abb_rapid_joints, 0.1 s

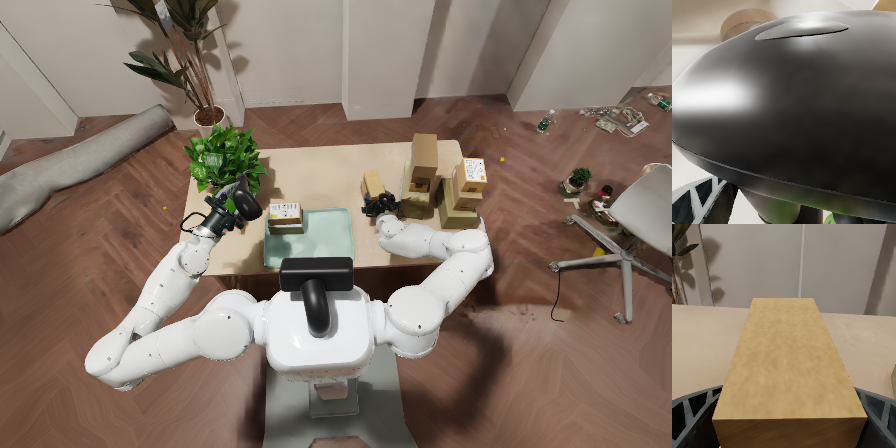R joints -21 -45 -25 -85 87 -25 -34, 591 -184 87, 93 16 -33, 17 -99 0, 56. L joints 134 -23 -113 -117 -2 -23 9, 444 261 335, 84 -53 11, -20 -49 -84, 49. Camera -199 -46 1256, 49 1 -87, 0 -100 -2
T_ROB_R: MoveAbsJ [-20.6,-44.9,-25.4,-84.8,87.4,-24.9,-33.5], vmax, fine, tool0;
T_ROB_R: g_MoveTo 56.3;
T_ROB_L: MoveAbsJ [134.0,-22.8,-112.7,-117.1,-2.4,-23.2,9.5], vmax, fine, tool0;
T_ROB_L: g_MoveTo 48.9;

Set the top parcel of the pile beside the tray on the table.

T_ROB_R: MoveAbsJ [-20.3,-44.8,-25.5,-85.3,87.2,-24.8,-33.9], vmax, fine, tool0;
T_ROB_R: g_MoveTo 15.7;
T_ROB_L: g_MoveTo 4.6;
